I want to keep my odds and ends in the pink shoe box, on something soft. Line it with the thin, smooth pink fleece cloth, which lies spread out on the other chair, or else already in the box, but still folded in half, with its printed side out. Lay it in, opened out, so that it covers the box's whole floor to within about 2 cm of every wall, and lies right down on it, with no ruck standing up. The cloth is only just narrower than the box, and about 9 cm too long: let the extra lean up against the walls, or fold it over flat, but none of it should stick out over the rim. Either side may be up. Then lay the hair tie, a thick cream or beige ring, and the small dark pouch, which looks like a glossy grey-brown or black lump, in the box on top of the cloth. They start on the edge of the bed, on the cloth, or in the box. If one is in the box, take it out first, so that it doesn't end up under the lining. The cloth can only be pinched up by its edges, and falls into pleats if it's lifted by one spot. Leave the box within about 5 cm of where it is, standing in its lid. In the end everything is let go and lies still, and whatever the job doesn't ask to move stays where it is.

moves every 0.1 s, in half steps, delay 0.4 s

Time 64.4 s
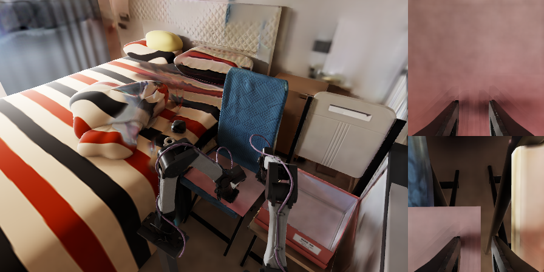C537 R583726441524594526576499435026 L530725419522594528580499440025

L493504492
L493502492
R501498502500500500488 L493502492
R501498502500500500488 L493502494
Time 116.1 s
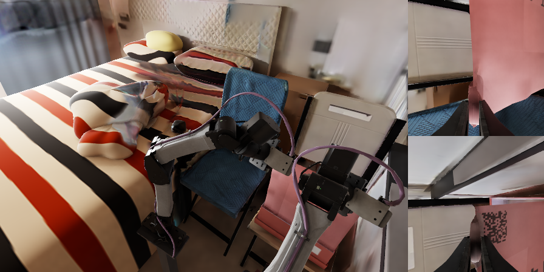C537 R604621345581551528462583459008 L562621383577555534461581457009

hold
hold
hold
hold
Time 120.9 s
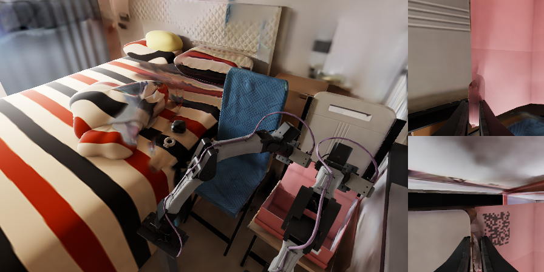C537 R647665394580555522459579454008 L604664431573559535459579454009

R533552526 L544554526498504494492
R527540520 L535540519496504495492
R519556510494502502493 L527558509492504501492
R511564502491502505493 L522570500489506504492
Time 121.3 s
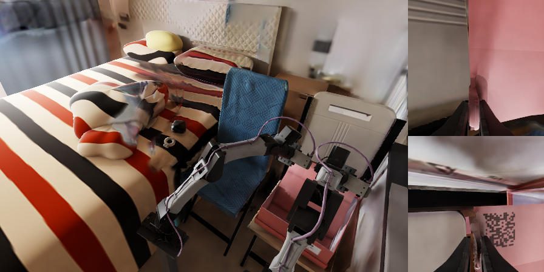C537 R652673400581554522460580455008 L610672437573558536459580455009

R507556497491502505493 L518564495489504504492
R503570492487502509493 L514582492484504508492
R503572490485500512493 L513584489482504509492
R502572489485500512493 L512580487482504509492
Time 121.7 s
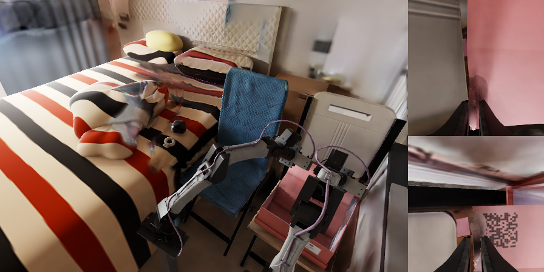C537 R655679404582553522460580455008 L613677441573558536460580455009

R500560489489500511493 L511566485483504506492
R498552490489498511493 L509562486484504508492
R496548491489498511493 L507562484482504509492
R496550489489498511493 L506568487483502511492
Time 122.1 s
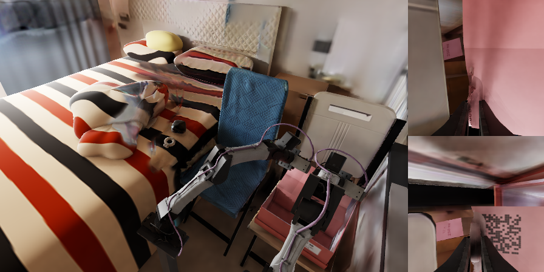C537 R656687405580557520457577452008 L614685442572561534457577453009

R494552490489496511493 L502568489483502511492
R496546491489496511493 L500560489485502510492
R495546491489496511493 L502550489486502508492
R495548491490496512493 L503548486486502508492
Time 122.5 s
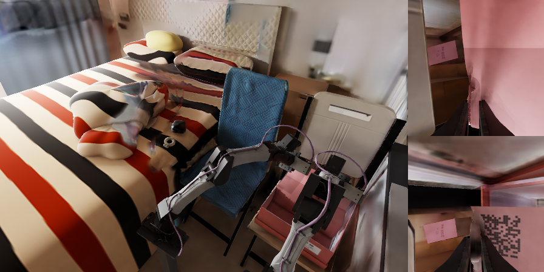C537 R657691404579559518455575451008 L615688442572562532456575451009

R495544491491496510493 L501552487486502508492
R495534493493498509493 L501548487488502507492
R495528493492498507493 L504540488490502506492
R495526493494498507493 L504540488490502506492
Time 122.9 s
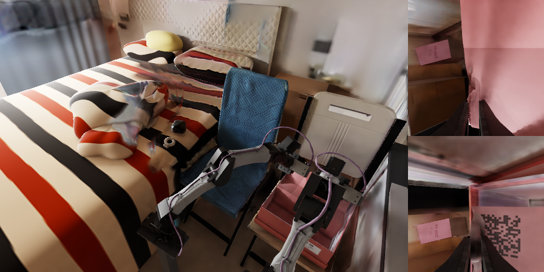C537 R657695404577562517453572448008 L614693442569566530454572449009

R495524493494498507493 L502538489490502506492
R496522495494498507493 L501536487489502504492
R496522495494498507493 L501534487489502504492
R496520495495498504493 L502530489491502504492
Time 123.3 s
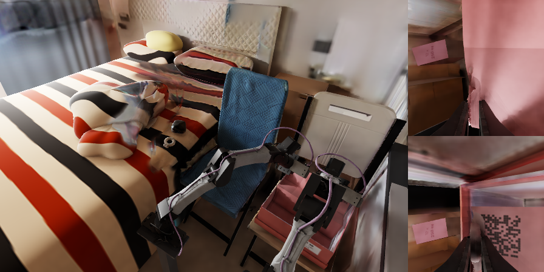C537 R657697404576563516452570447008 L614694442569567529453571448009

R497512497 L503524490493502503492
R497506497 L502522489494502502492
R497506499 L503512490
R497506499 L502510493
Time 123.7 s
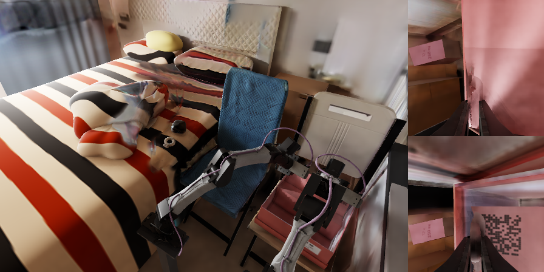C537 R656699403575565516451569446008 L614696441568568528452570447009

R497506499 L500512496
R497506499 L499510496
R497506499 L499510498
R497506499 L497510499
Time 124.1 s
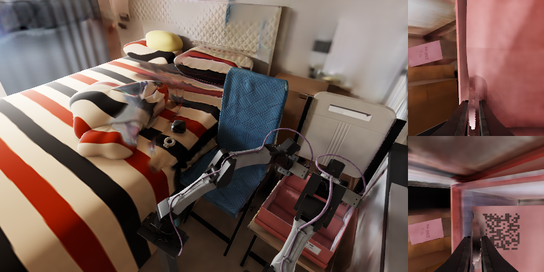C537 R656700403574565515451569446008 L614698441568569526452569446009

R496504500 L496510500
L496510500
L496508500
L494508500
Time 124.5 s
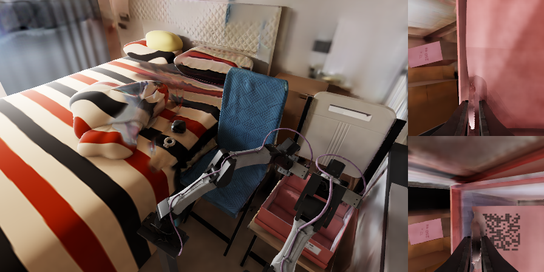C537 R657700403574565515451568445008 L615698441568568526452569445009

L494508500
L494508500
L494508500
L494508500
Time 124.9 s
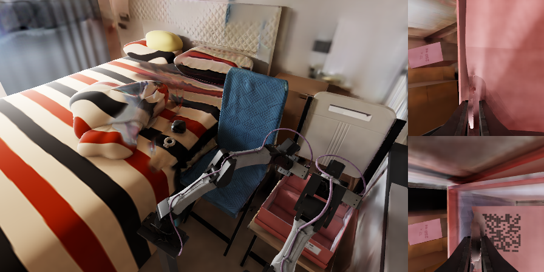C537 R656700402574565515451568445008 L615698441569568525452569445009

L494510500
L494508500
R499474503505500496493 L496484500506498500492
R501448504512498491493 L496458501510498494492
R501428504515500488493 L496438501515498490492
R501408504518500485493 L496418501517498489492
R502394506519502482493 L495398504521498488492
R502392506520502479493 L499378503522498485492
R504392505520504479493 L500358500525500482492
R509384501522506479493 L504342499526502479492
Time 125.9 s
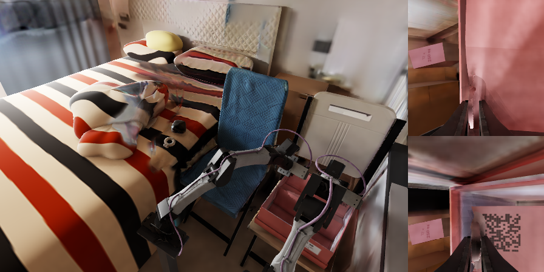C537 R656698402575564516452570446008 L615698441570566526454570446009

R513396501520506479493 L503356497525502482492
R513392501520506479493 L504352494527502481492
R515388501520506479493 L504348494526502479492
R516394502520506479493 L504354494524504480492
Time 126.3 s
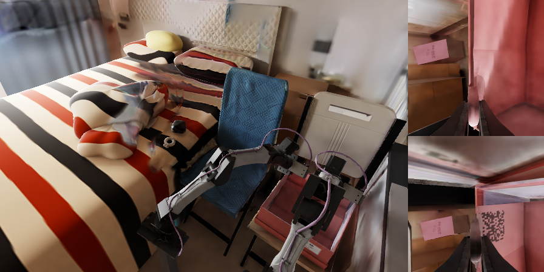C537 R655691403577561519455573449008 L614695442570565529455572447009

R516384502522506479493 L504346494524504480492
R516380502522508479493 L504344494526504479492
R516390502520506479493 L503356492523502481492
R515404499517506483493 L500376489520502484492
